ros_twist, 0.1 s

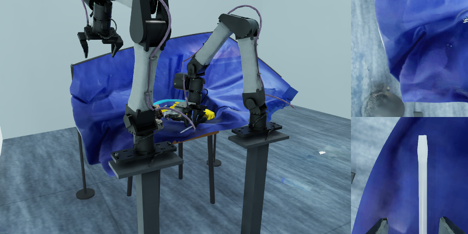R 216 -64 22, -13 22 -97, 90 43 -2, 36. L 279 281 323, 48 1 -88, 0 -100 -1, 90. Camera -790 529 421, 85 -44 -30, -46 -89 0

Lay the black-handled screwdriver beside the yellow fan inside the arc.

right_twist: {linear: {x: 0.000, y: 0.000, z: 0.000}, angular: {x: 0.00, y: 0.00, z: 0.00}}
right_gripper: {position: 0.036}
left_twist: {linear: {x: 0.000, y: 0.000, z: 0.000}, angular: {x: 0.00, y: 0.00, z: 0.00}}
left_gripper: {position: 0.090}
